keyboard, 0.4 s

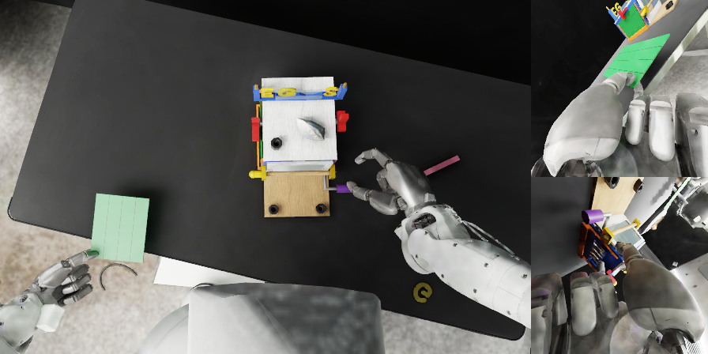R 192 904 143, -68 69 25, -37 -3 -93, 41, tips -49 -71 199, -47 -121 200, -24 -78 96, -5 -82 91, 16 -87 80. L -366 961 -15, 84 -1 54, 0 100 0, 1, tips -39 89 190, -40 97 189, -25 77 99, -5 79 94, 14 83 85. Camera 1012, 0 99 15, 100 0 0

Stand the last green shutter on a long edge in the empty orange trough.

R> z2 L> d34 r4 w20 e6 l1 x1
